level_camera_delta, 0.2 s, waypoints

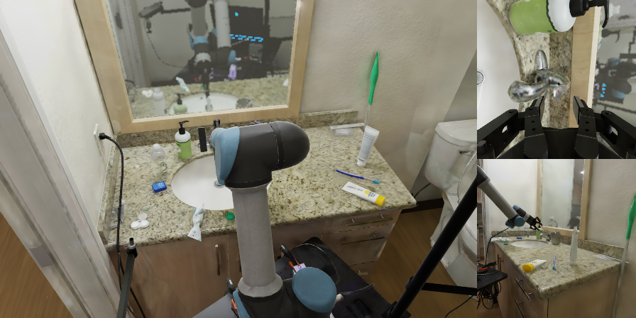R -91 847 1142, -14 54 83, -10 -84 53, 40. Camera 995, 0 65 76, 100 0 0

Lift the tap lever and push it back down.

R507447463501500500540
